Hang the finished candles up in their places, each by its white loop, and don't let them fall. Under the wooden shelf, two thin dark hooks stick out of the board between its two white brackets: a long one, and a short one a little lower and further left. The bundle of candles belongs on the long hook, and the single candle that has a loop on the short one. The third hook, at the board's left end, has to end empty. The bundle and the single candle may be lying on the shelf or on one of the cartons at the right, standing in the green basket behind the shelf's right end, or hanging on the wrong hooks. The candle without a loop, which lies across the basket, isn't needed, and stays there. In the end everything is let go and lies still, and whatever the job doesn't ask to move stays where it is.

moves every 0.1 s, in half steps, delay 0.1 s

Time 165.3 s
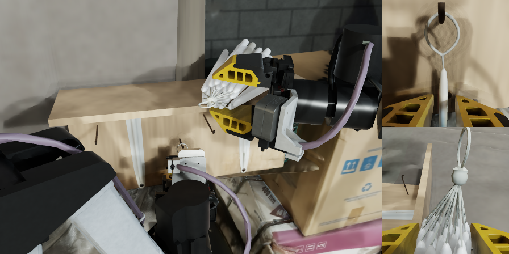C527 R505544365401496512504400499044 L493598395486491599599501514019

R501438488475500509490 L503504456500500502509
R504414480464500514490 L504508430
R507394471456498519490 L496508411495500506500
R508382465451496525490 L482498407496498504500
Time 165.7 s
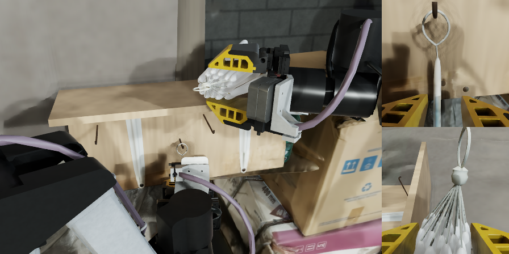C527 R504541365401498515503400508044 L495599391488491599599500512029

R510402467463494524490 L475494433498496504500
R512400463463494524490 L463498454493496505500
R512396461459496524490 L452502462489498507500
R512408465467494522490 L461496469492500501500
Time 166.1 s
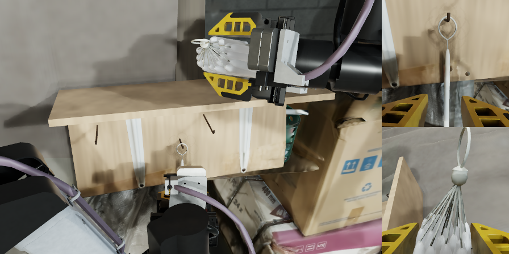C527 R503530362402495518510405531044 L493598380489494599599504511029

R517406458463494524490 L461490473495504493500
R520404452459496524490 L457502475490506499500
R520396434453496527490 L449498472488508497500
R522396428448496530490 L449492474489508493500
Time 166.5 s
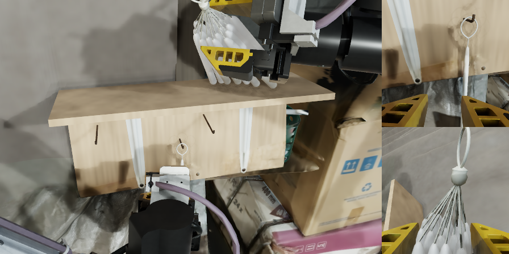C527 R502521356402492519516414548044 L486596376490499600599507510029

R528402431446500530490 L447496470489510491500
R529408437444502530490 L448500466489510491500
R532430449443504528490 L450502462489512491500
R533450459443504528490 L450506460489512493500
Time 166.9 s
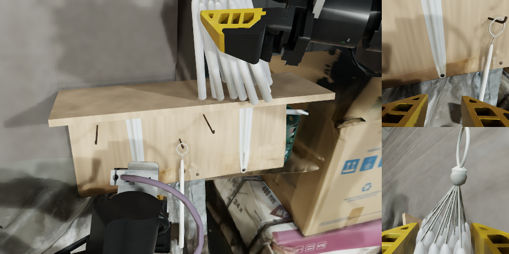C527 R502510343403487521524431568044 L476594371493507600600507506029

R535490478441504525490 L452498462489512493500
R537516492443502528490 L452486464487510490500
R538552502445500522490 L459466469487510488500
R540566504447498520490 L465444470492510485500
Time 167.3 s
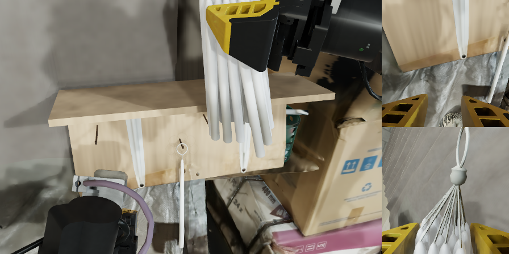C527 R504513338405484528532454583044 L466596364497517598600508502029

R538540502458496519490 L480450478495510487500
R536536502464494520490 L492464483497508490500
R536538504465494522490 L498478486497508494500
R534540502470492519490 L495482487499504494500
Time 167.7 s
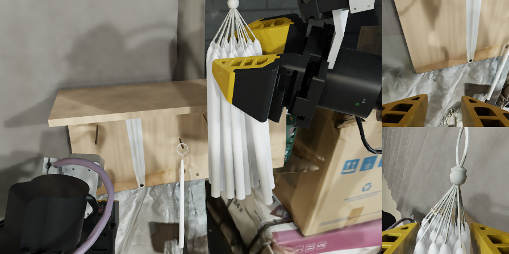C527 R506526340407485534537474589044 L462590361500522598600504499029

R526548505478490516490 L495484491
R521550506482488514490 L495486493
R519558508487488513490 L495490493
R517532506491488511490 L495488493
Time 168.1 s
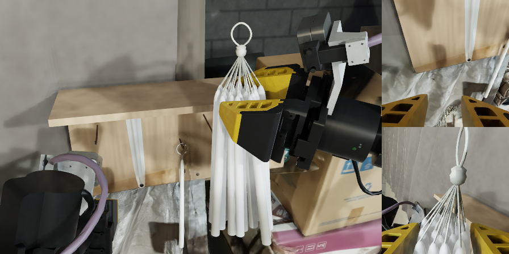C527 R508539342408486537539485591044 L462589361502523597600503498029

R516532504493486511490 L495490493
R516534504494484513490 L495490493
R515550508495484511490 L496490496
R510540501497484508490 L498494498
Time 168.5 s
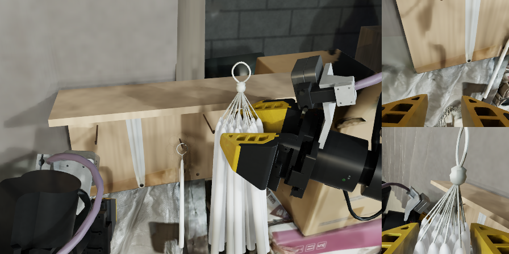C527 R509550345408486538539488591044 L461588360502522598600502498029

R508540499497482508490
R508540501497482512490
R509552507497482512490
R506542501499482508490
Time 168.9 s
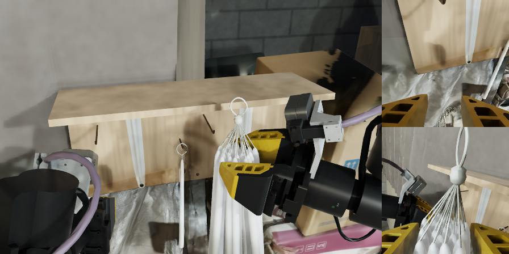C527 R510561348408486537538490592044 L461587360502522598600501498029

R502542504499482506490
R495546509499482506490
R494560519497482506490
R489562529498482502490
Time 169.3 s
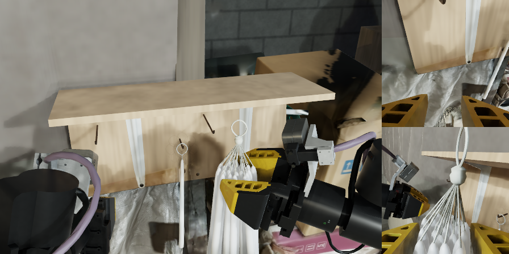C527 R510571354408484536538492592044 L461587360502522598600501498029

R484554534500480502490
R484540536500480504490
R488522513500480504490
R489516507500478504490
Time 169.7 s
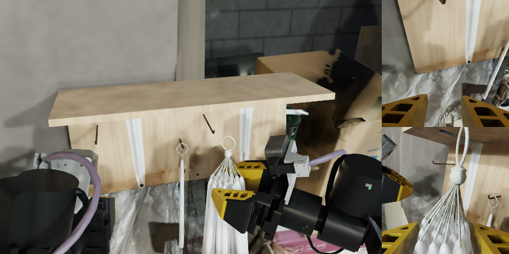C527 R508582364408485537538492592044 L461587360502522598600501498029

R491504509501480506490
R492504517501484506490
R493502511502484504490
R494494503501484506490
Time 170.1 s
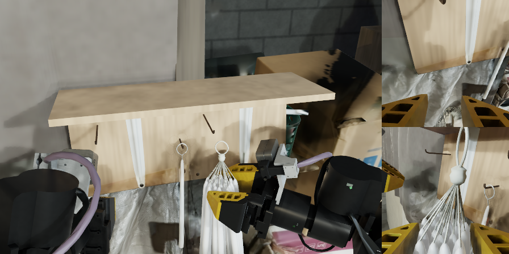C527 R507587369407486535536493593044 L461587360502522598600501498029

R494486501501484508490
R494480499503486508490
R494478501503486508490
R494474501503486510490
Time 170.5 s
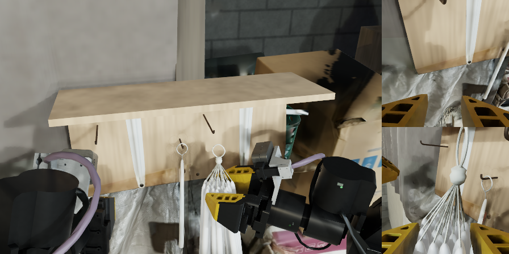C527 R506590372407488534535493593044 L461587360502522598600501498029

R494470499503488510490
R492466497503488510490
R493462495505488513490
R493460495505488513490
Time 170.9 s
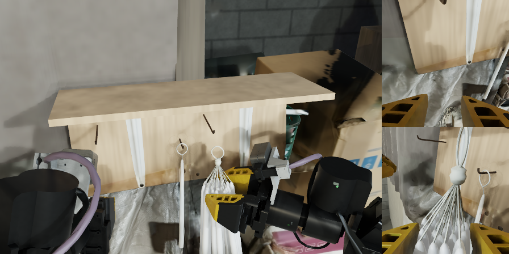C527 R506592374406489534534493594044 L461587360502522598600501498029

R493458493505488513490
R493456491505488513490
R493456491505490513490
R493456491505490513490
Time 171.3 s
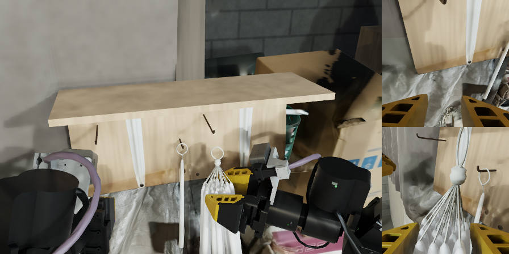C527 R506592374406489533533494594044 L461587360502522598600501498029

R495460491505492511490
R499470494503494508490
R500480496501496506490
R502484498
